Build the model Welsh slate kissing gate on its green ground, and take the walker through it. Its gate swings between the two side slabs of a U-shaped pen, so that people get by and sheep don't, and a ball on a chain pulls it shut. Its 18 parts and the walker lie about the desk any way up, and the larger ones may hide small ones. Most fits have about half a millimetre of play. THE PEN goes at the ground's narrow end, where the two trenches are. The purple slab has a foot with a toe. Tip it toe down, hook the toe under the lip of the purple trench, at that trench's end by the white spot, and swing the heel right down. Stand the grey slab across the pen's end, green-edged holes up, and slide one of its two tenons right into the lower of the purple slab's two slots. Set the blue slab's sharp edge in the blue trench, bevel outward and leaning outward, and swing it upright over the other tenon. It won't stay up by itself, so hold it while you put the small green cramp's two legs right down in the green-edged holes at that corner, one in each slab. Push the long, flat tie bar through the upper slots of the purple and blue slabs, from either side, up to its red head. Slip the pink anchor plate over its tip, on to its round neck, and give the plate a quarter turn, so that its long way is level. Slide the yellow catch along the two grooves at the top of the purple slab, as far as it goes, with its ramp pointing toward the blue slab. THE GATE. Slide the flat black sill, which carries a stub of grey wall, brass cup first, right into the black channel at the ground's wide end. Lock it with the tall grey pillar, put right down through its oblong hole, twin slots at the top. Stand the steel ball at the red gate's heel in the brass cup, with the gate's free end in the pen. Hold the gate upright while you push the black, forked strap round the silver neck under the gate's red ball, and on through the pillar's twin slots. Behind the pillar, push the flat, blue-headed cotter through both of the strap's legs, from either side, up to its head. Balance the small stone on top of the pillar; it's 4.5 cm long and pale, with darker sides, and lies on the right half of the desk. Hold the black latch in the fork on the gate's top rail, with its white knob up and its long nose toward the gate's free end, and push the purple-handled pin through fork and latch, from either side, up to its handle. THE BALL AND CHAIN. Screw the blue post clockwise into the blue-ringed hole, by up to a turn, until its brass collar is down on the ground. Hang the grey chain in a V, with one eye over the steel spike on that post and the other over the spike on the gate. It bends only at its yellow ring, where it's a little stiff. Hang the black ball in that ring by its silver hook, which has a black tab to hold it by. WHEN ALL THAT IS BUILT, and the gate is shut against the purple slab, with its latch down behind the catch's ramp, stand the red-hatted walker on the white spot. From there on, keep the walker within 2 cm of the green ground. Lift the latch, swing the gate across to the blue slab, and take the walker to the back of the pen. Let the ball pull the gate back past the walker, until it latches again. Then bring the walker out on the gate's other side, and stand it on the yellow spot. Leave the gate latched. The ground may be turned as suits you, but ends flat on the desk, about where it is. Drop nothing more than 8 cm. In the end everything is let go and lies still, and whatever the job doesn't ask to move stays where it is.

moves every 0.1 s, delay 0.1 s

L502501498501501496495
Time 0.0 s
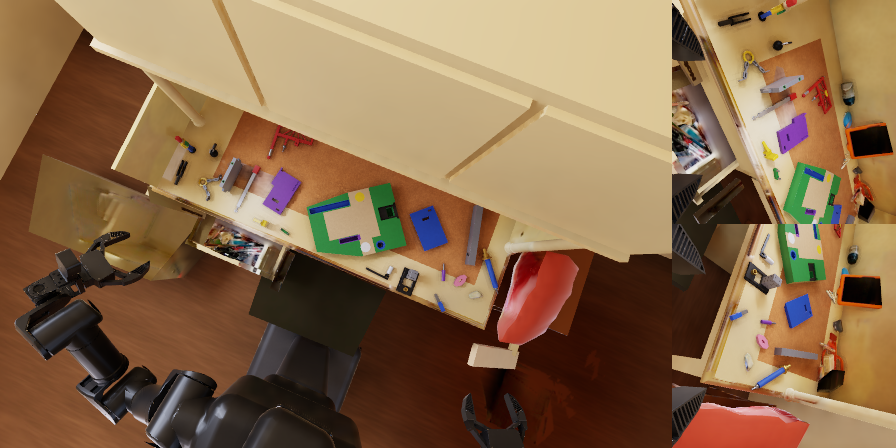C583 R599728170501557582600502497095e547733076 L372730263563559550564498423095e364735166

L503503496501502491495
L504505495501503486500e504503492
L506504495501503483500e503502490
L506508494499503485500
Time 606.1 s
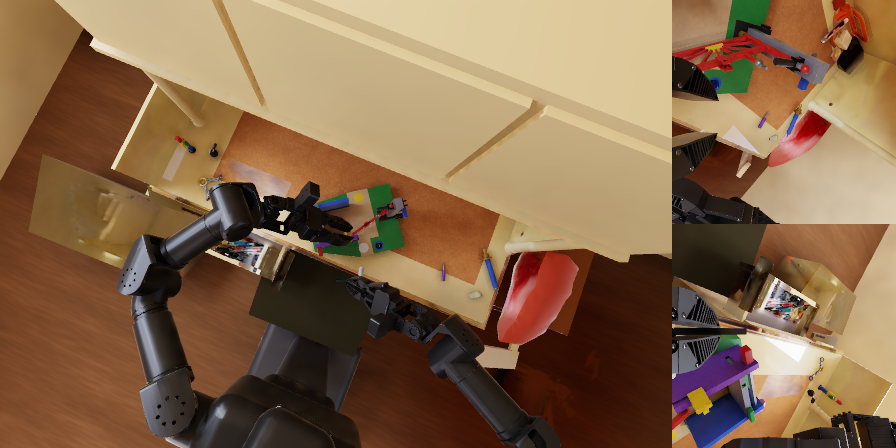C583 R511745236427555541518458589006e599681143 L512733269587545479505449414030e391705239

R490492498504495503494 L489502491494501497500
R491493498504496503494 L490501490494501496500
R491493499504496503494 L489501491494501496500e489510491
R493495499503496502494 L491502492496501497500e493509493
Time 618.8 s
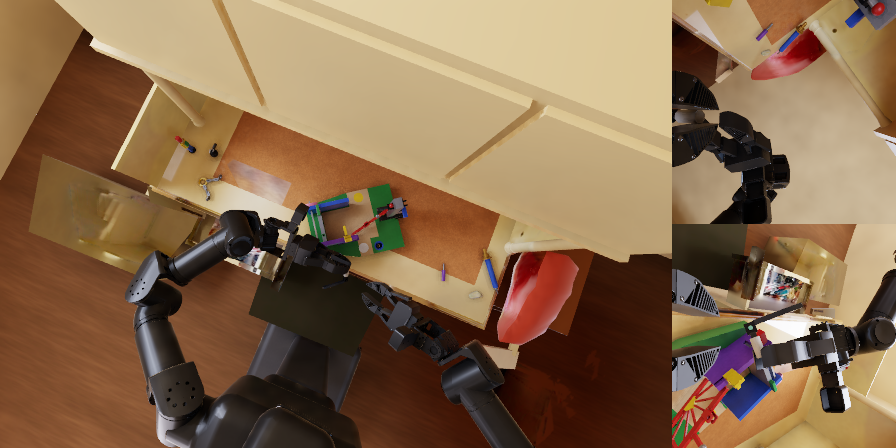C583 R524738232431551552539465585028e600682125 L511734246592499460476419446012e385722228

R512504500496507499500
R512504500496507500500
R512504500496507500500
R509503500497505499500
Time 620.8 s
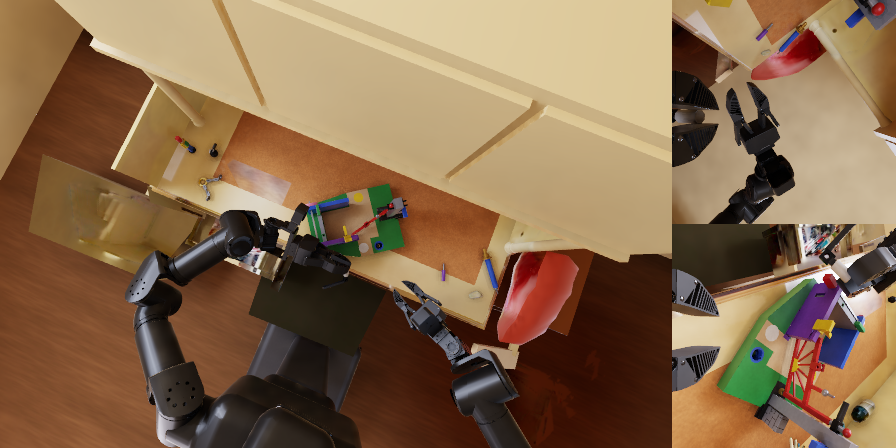C583 R550749232457569558572487568028e599681119 L511734246592499460476419446013e385722228

R511503501498504499500
R511503501497504500500
R513503501497505500500
R515504502497506499500
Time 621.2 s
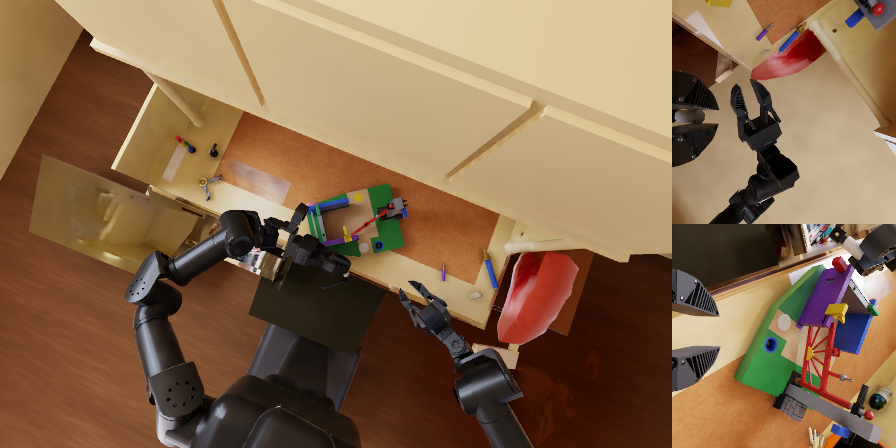C583 R554751232461572558576490564028e599681119 L511734246592499460476419446013e385722228

R515504501496506499500
R514504501496506499500
R511502502498504499500
R511503501497504499500
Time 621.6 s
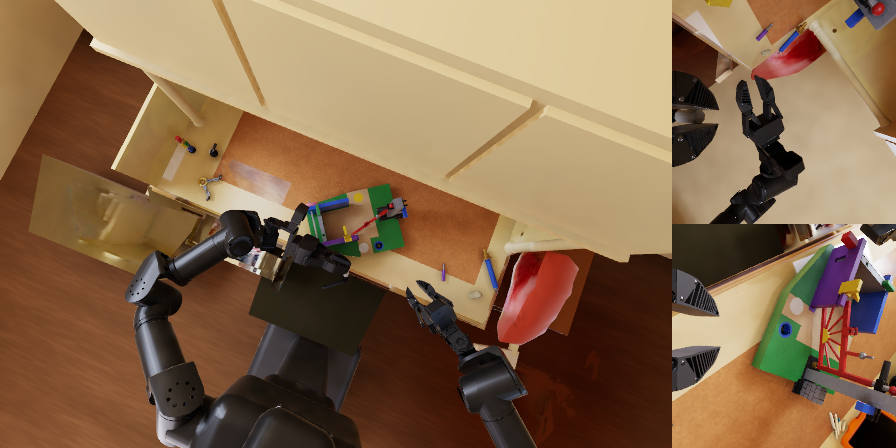C583 R560753232467575557581492557028e600680120 L511734246592499460476419446013e385722228

R513504501496506499500
R514504502497506499500
R514504501496506499500
R515504501496506500500
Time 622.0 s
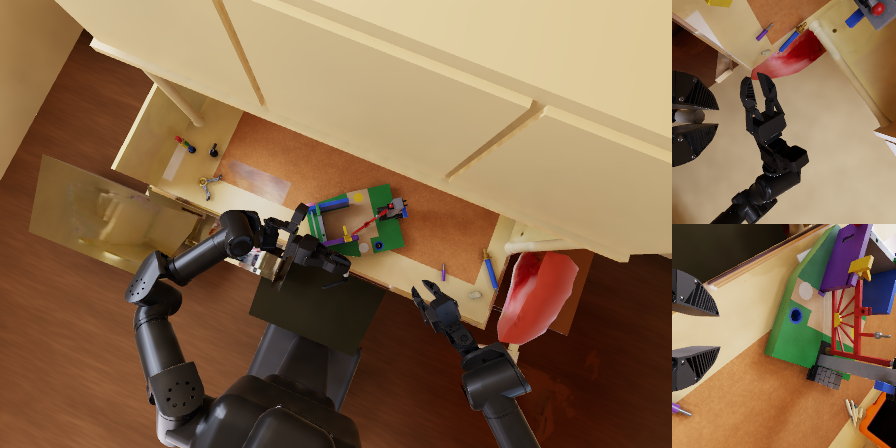C583 R565755232472578555586495551028e600680121 L511734246592499460476419446013e385722228

R510501502498503500500
R510503501497504499500
R511504500496506499500
R514504501496506499500
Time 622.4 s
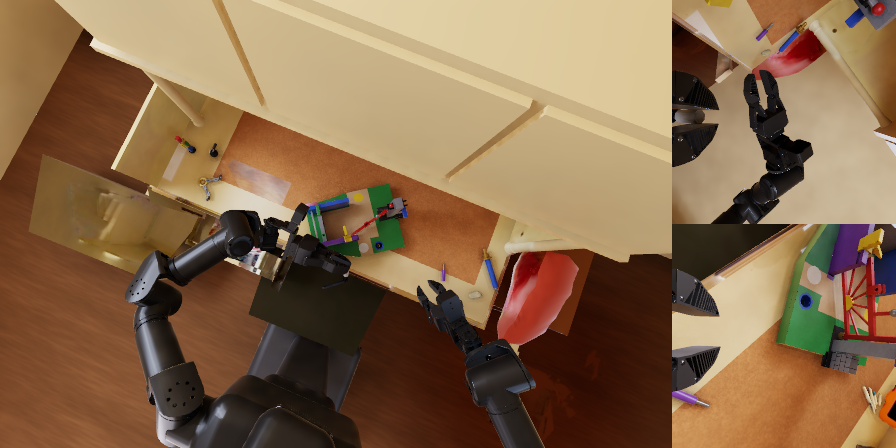C583 R570756232476581553589497545028e600679123 L511734246592499460476419446013e385722228

R515504501496506499500
R513503502497506499500
R513503501496506499500
R514504501495507499500
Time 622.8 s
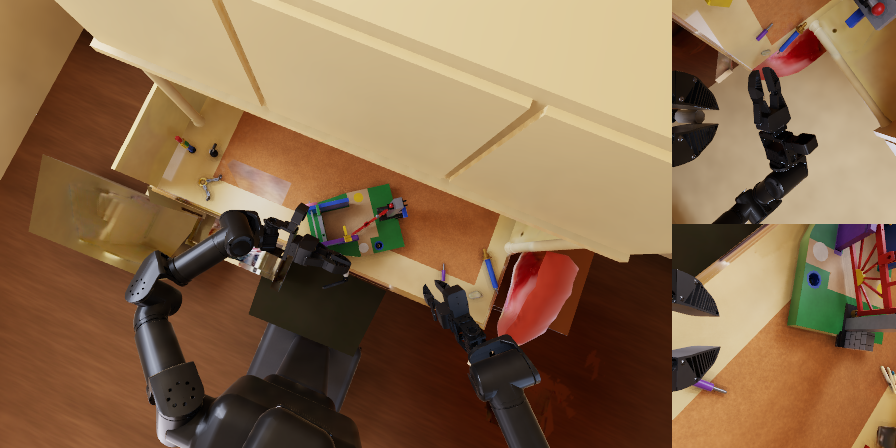C583 R575758232481584550593499537028e600678126 L511734246592499460476419446013e385722228

R515504502495508499500
R515504501495507499500
R509502501497504499500
R509502501497505499500
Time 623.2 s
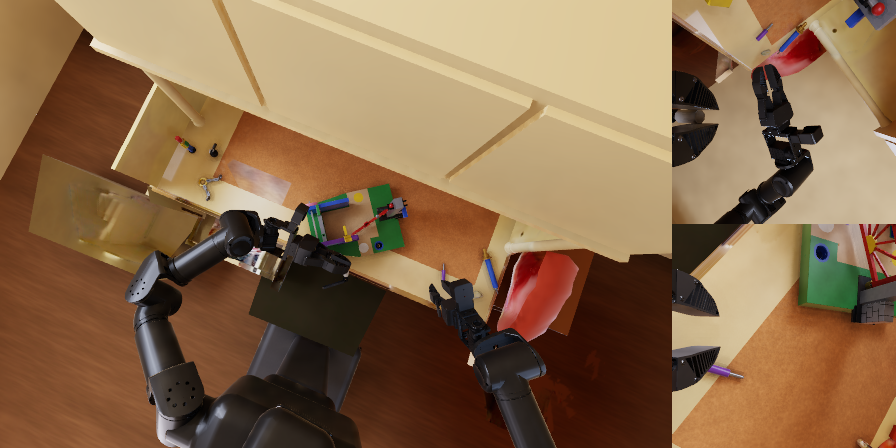C583 R580760232487588546596500527028e600677130 L511734246592499460476419446013e385722228

R511504500495508500500
R513505501494508499500
R511504501495507499500
R509505500495507499500
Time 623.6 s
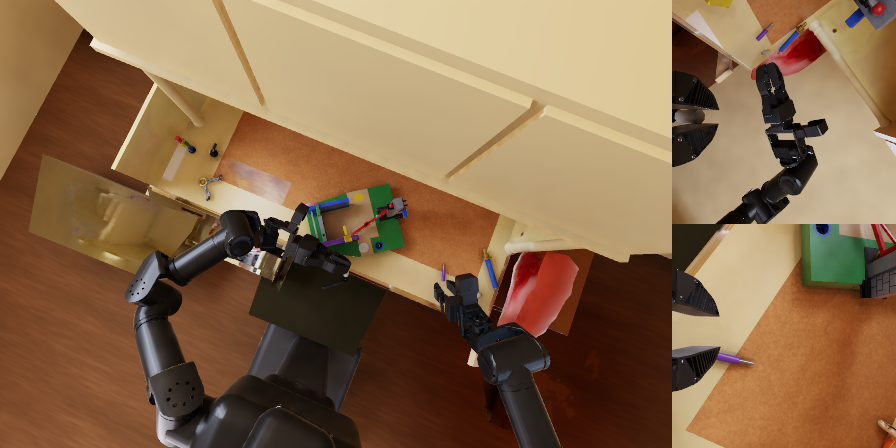C583 R585761232492591541598501517028e599676135 L511734246592499460476419446013e385722228

R509506500495507499500
R508506500495506499500
R508506499495506500500
R506505499496505500500
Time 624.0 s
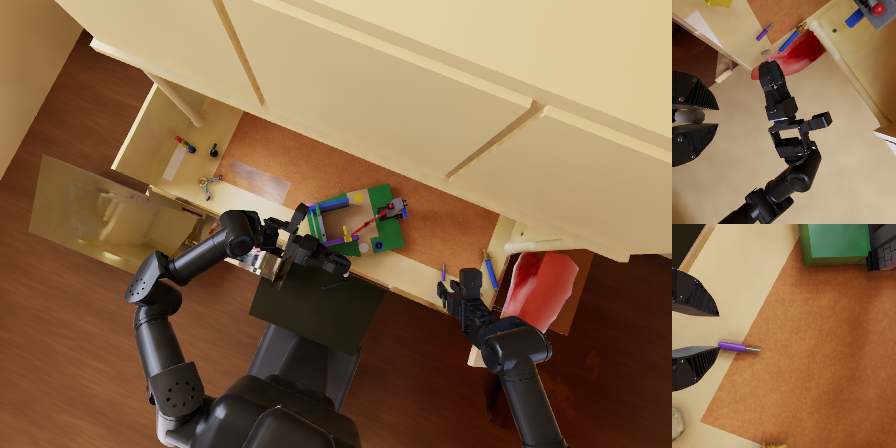C583 R588763233496593535600502507028e599675139 L511734246592499460476419446013e385722228

R505505500497505499500
R504505499496505499500
R504506499496504500500
R504505500497504500500
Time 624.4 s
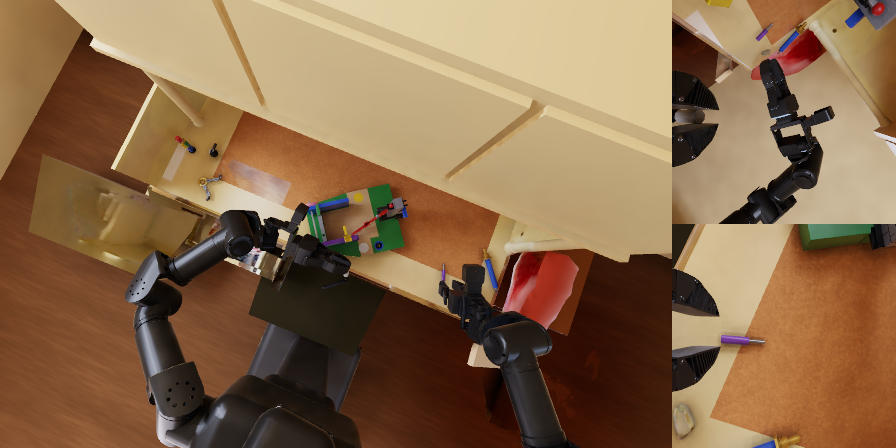C583 R590764233499595531600501500028e598675143 L511734246592499460476419446013e385722228

R503505499497504499500
R502505499497503499500
R501504499498502500500
R502504499
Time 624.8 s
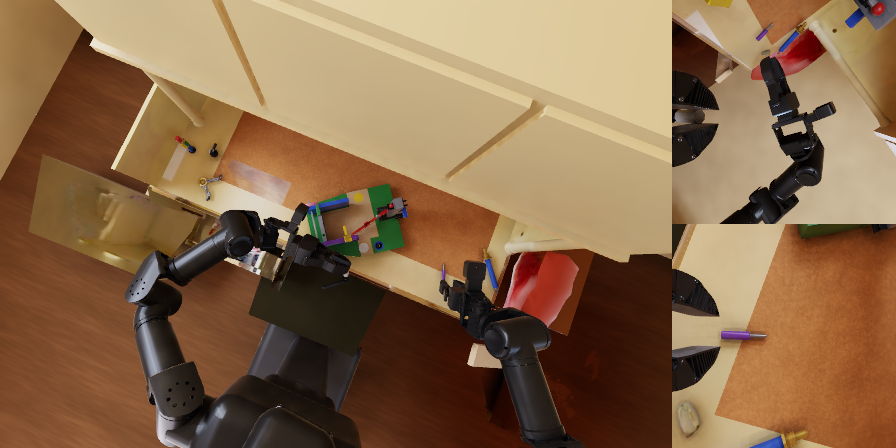C583 R591766233501596528600501495028e598675146 L511734246592499460476419446013e385722228

R501504499
R500504500499501500500
R501504500
R501504500
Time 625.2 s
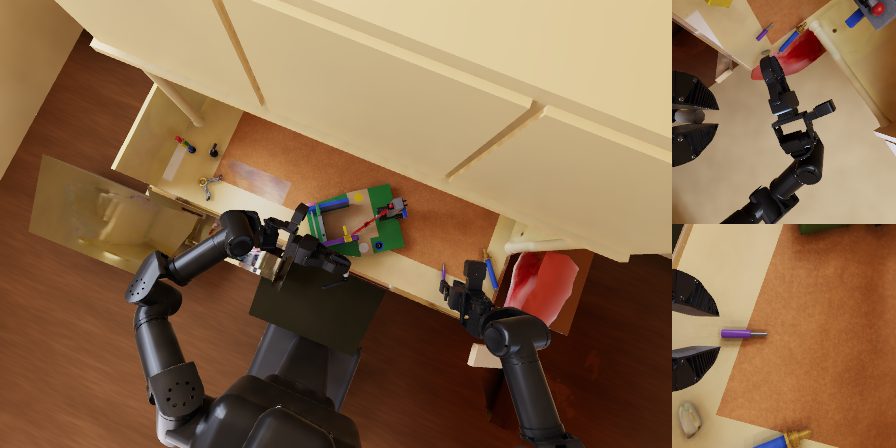C583 R591767233501596527600501493028e597675147 L511734246592499460476419446013e385722228

R501504500499500499500
R501504500
R500504500
R500505500499501500500
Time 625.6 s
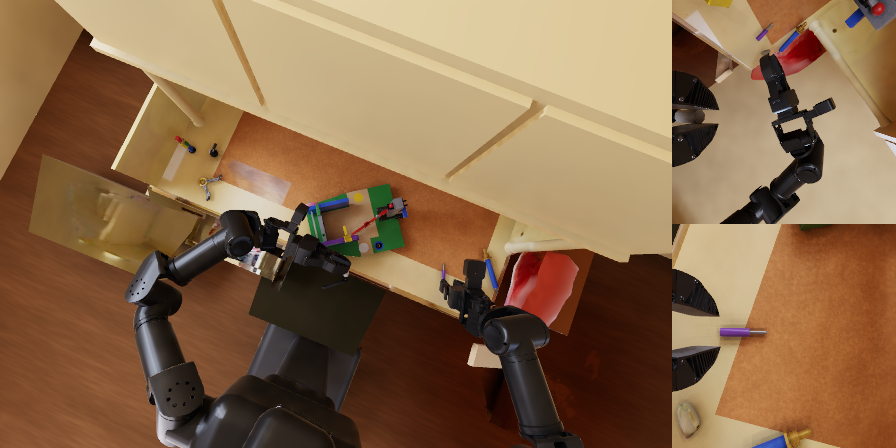C583 R592768233501596526600500493028e597675147 L511734246592499460476419446013e385722228

R501504500
R501504500
R501504500
R500503500
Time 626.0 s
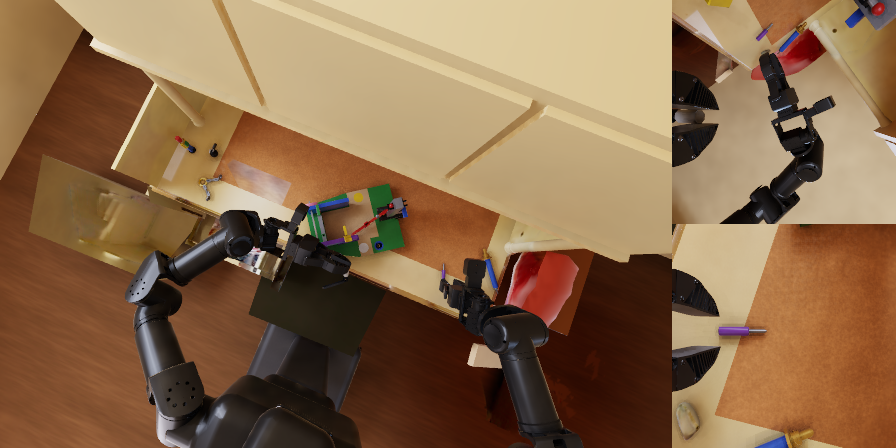C583 R592769234502597526600501492028e597675148 L511734246592499460476419446013e385722228

hold
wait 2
R500506501
R500509502
R499510501
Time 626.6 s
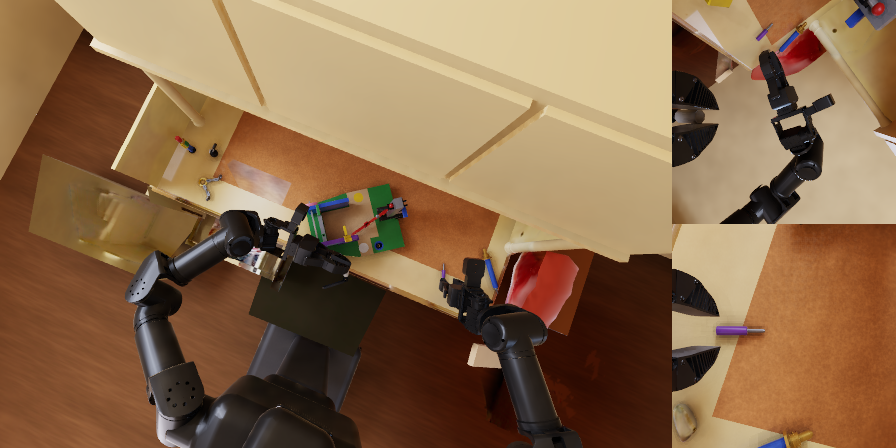C583 R592770234502597526600500492028e597676149 L511734246592499460476419446013e385722228

R500509501
R500509501
R500507501
R500506501
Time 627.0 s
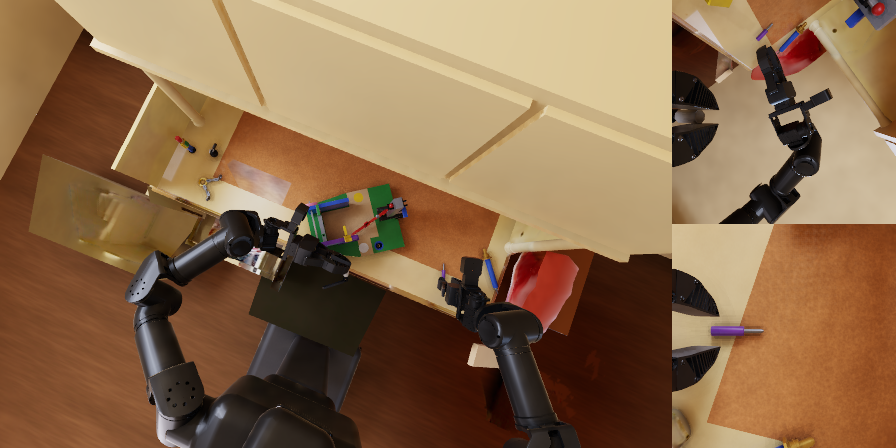C583 R592774235502597526600500492028e597677150 L511734246592499460476419446013e385722228

R500506502
R500506501
R500506501
R500505501
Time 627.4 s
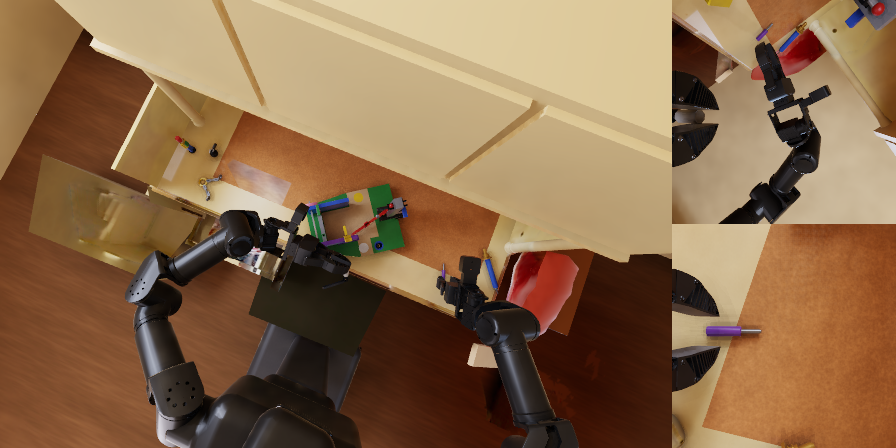C583 R592776235502597526600500492028e596678151 L511734246592499460476419446013e385722228

R500505500
R500504500
R500504500
R500503501
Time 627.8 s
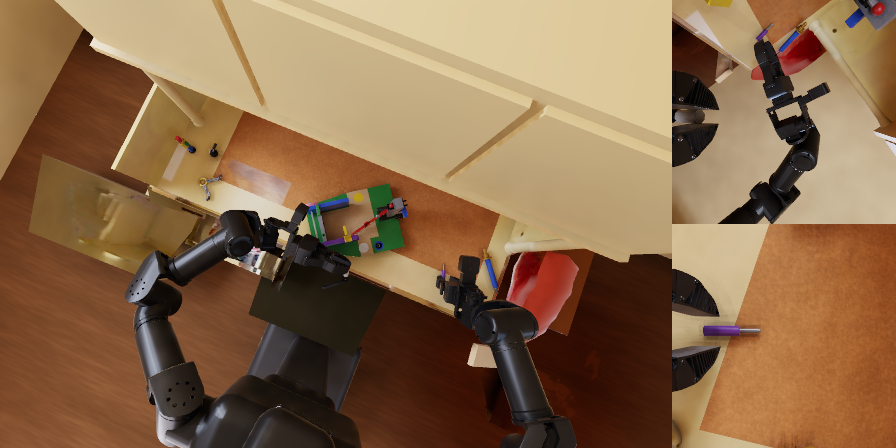C583 R592777236502597526600500492028e596678152 L511734246592499460476419446013e385722228

R500503500
R500503500
R500504500
R499504501
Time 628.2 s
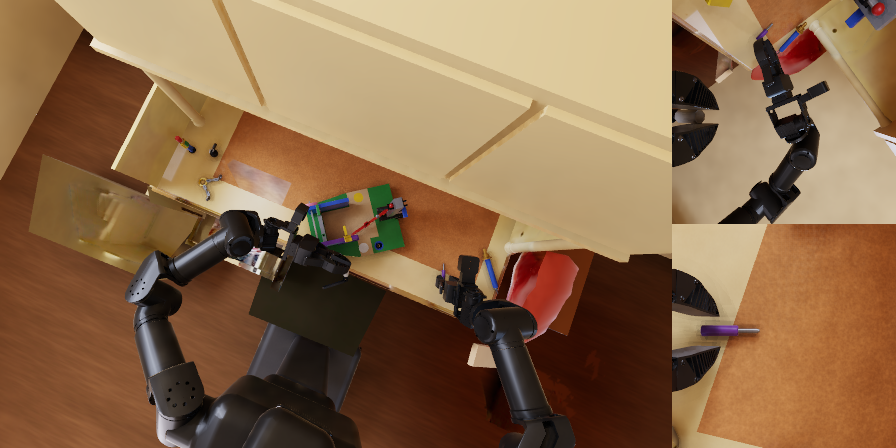C583 R592778236502597526600500492028e596679152 L511734246592499460476419446013e385722228

R499503501
R500503500
R500503500
R500503500
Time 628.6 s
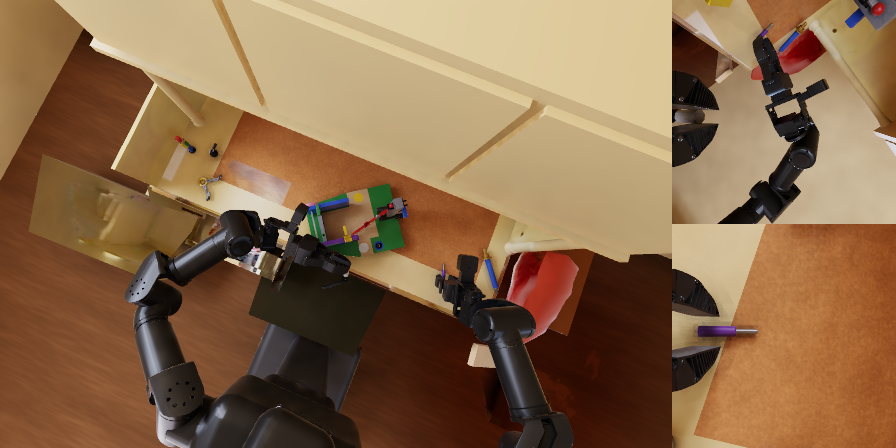C583 R592779236502597526600500492028e596679153 L511734246592499460476419446013e385722228

R500503501
R500503500
R500502500499500500472
R500501500499500500471
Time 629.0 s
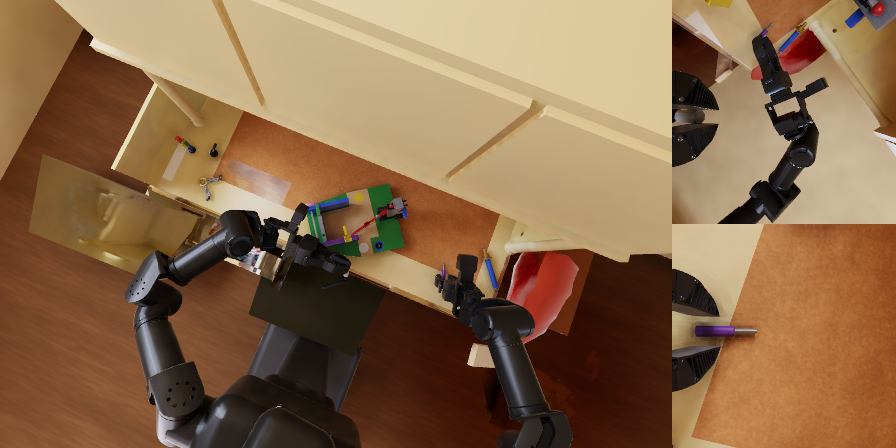C583 R592780237502597526600500492024e596680153 L511734246592499460476419446012e385722228

R499500499500500500480
R499500499500500500490
R499500499500500501490
R500500499500500501490
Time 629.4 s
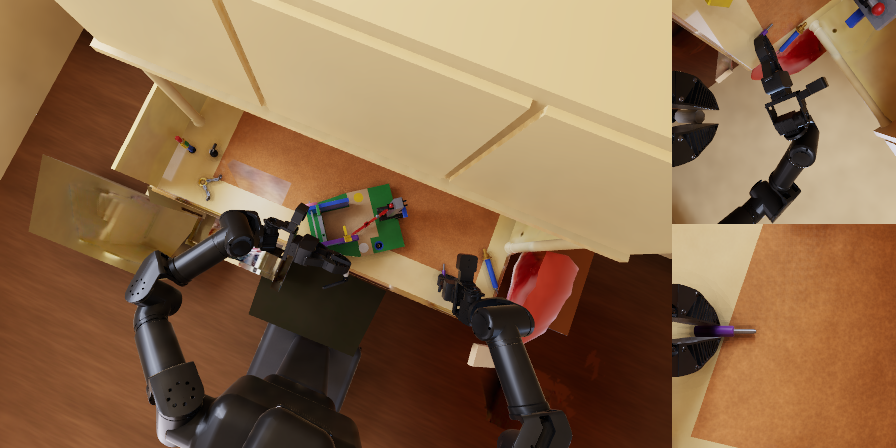C583 R592780237502597525600500492011e596680154 L511734246592499460476419446012e385722228

hold
hold
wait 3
R500494500
R500488500
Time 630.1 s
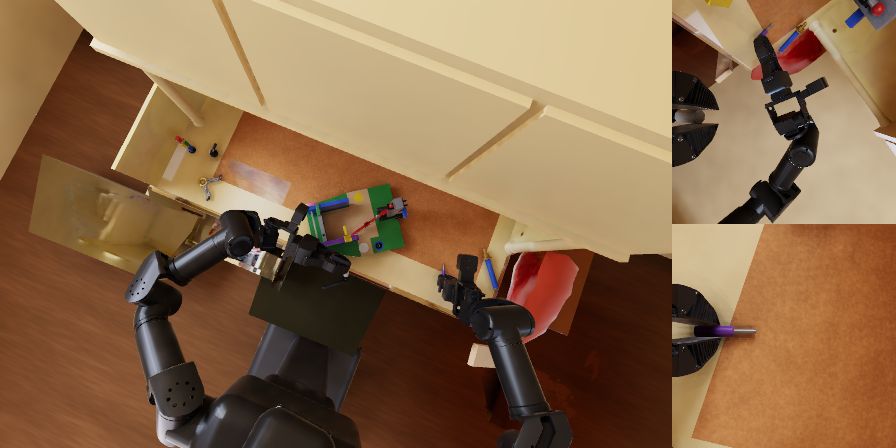C583 R592780236501597525600501492011e596680153 L511734246592499460476419446012e385722228

R500489502
R499488503
R498486501
R498483503
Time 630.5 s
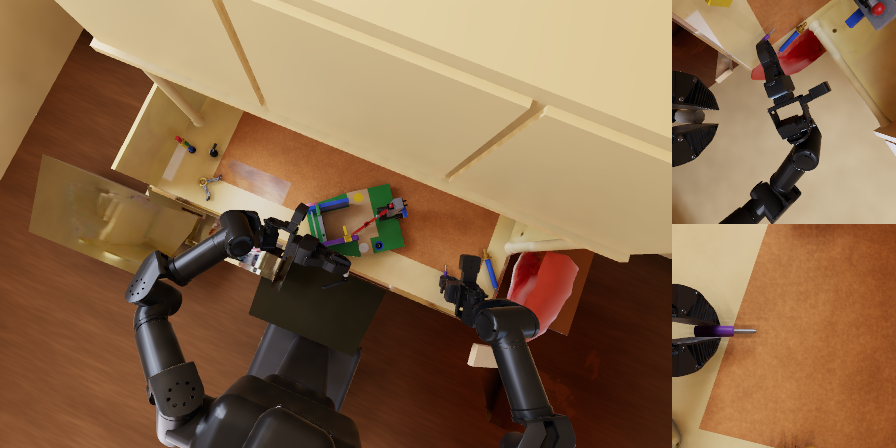C583 R592776236501597525600501492011e596678153 L511734246592499460476419446012e385722228

R499487503
R499487502
R499485501
R499489502
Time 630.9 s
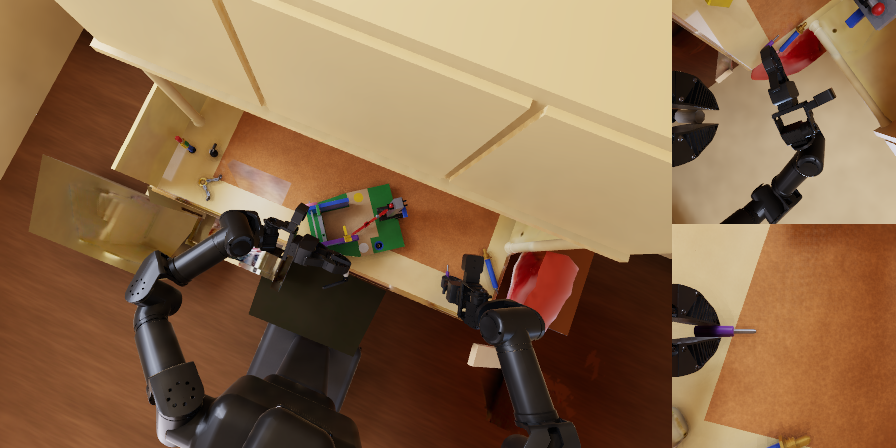C583 R592771236501597525600501492011e596676152 L511734246592499460476419446012e385722228

R498495503
R498498501
R498499501
R499499501
R499499501
R499499501
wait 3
R495498503500496498490 L501500503504500500490
R490496505501493496490 L503500505508499500490
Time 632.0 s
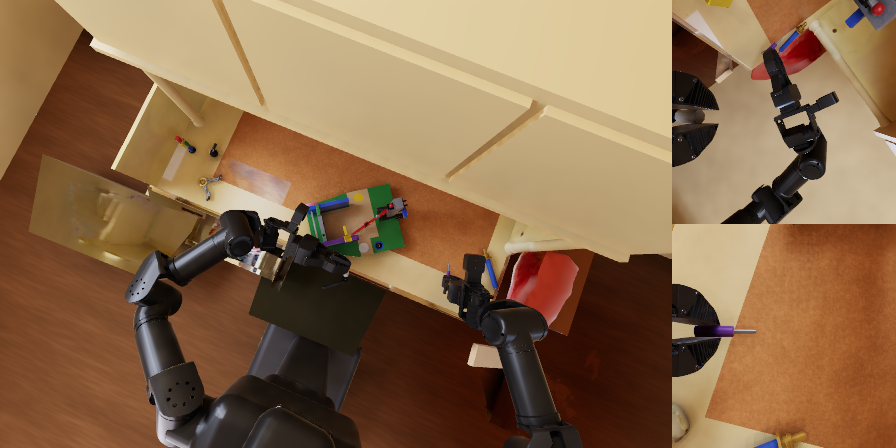C583 R592769236502597525600500493011e596675152 L511735246592500460476420446012e385722228

R486496506501493496490 L504497507509499499490
R486496507501494496490 L503498507508499499490
R487495507501494496490 L503498507507499499490
R487495507501494497490 L504498506507499499490
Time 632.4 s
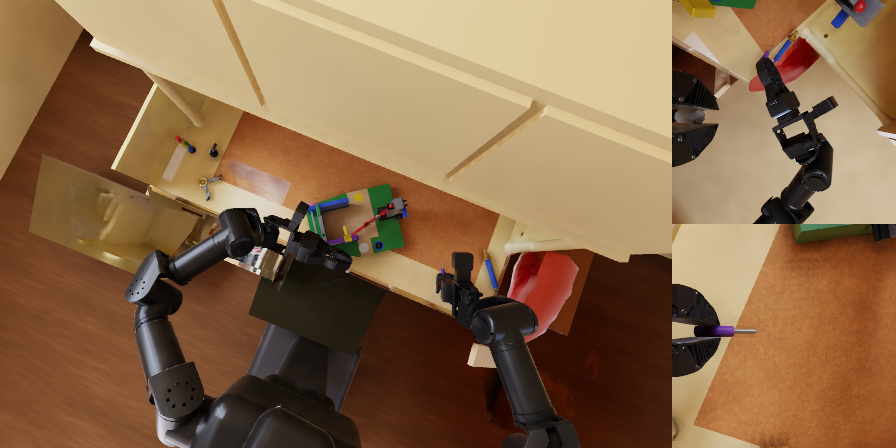C583 R587768239504596527600495501011e595674154 L512735249592504461477426436012e386721229

R487496507501494497490 L504497506507499499490
R491497505501495497490 L503497504505500499490
R491496505501496498490 L503497505505500499490
R489496506501496498490 L504498508505499499490
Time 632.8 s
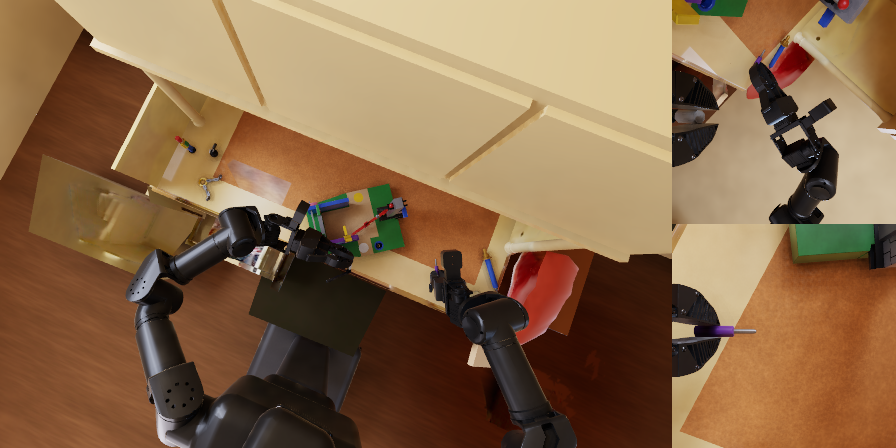C583 R582766241506596528599491509011e594673156 L513735251592507463477432430012e386721229

R486495507501496498490 L504498509505499500490
R486495507500496497490 L504499508505500500490
R487495507500496497490 L504498508505500499490
R486496506501496498490 L504499508505499499490
